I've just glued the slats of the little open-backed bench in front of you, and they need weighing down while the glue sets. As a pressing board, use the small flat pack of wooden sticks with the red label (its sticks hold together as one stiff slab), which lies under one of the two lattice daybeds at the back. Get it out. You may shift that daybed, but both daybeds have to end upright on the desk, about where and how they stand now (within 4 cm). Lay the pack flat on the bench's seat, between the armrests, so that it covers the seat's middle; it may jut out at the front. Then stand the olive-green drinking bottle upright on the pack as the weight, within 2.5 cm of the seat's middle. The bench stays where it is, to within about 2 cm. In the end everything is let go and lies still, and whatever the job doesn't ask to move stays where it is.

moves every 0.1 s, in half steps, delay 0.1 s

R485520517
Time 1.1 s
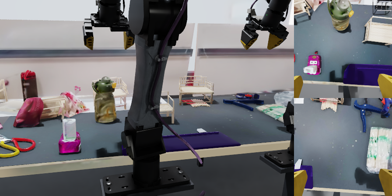C515 R603513483487588545596500528093 L472512445487587547596499528093

R472540534500504500500
R459560549500506500500
R468544545502508501500
R471540552506512502500
R470540556510514501500
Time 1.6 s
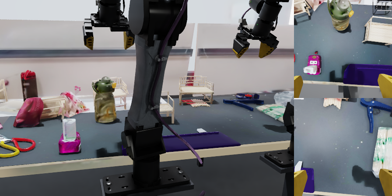C515 R597522487486590542596501529093 L472512445487587547596499528093

R458552561508512500500
R469542551506510500500
R470540556508512502500
R468542555508512502500
R458554561508512502500
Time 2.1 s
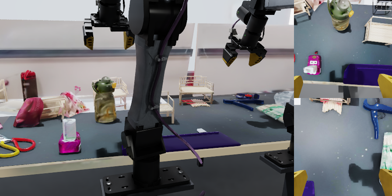C515 R591531495488589544597500526093 L472512445487587547596499528093

R467544549506510500500
R467544549506512500500
R466540555508512500500
R458554561508512500500
R468546547504510501500
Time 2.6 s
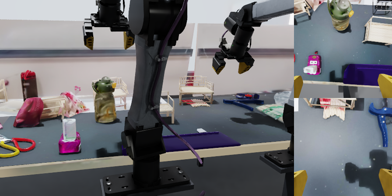C515 R584541504490589545597500523093 L472512445487587547596499528093

R468548545506512502500
R465546550508512502500
R456556558506512500500
R467548545504510499500
R470546548506510500500
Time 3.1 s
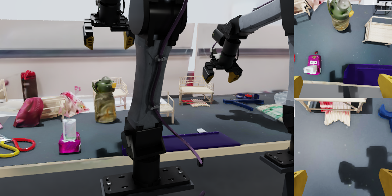C515 R576554512492590544598500519093 L472512445487587547596499528093

R470538556510510503500
R464548562510510503500
R466560567508508502500
R473552567510508501500
R479538567512506501500
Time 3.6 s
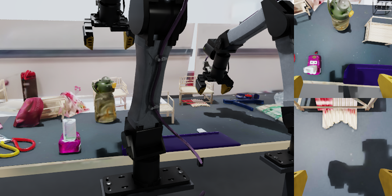C515 R572566518493590543599500516093 L472512445487587547596499528093

R485514554514506502500
R486510550512504503500
R491508545512504503500
R491514545510504503500
R493518538508504500500
